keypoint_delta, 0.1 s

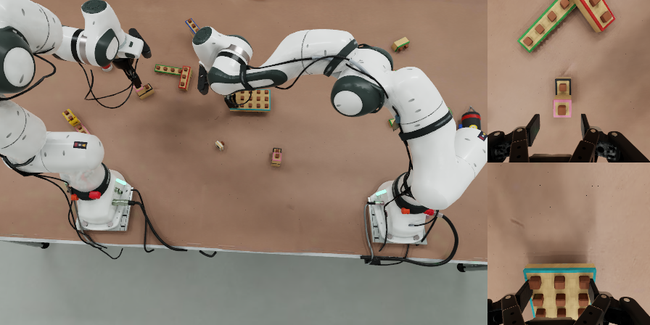R -37 1090 689, 26 97 0, 2 0 100, 78. L -428 1031 730, -1 100 0, 58 0 -81, 60. Camera 1138, -1 93 36, 100 1 0

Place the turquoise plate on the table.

R501511500501500540499500460 L500500500497500504502500496
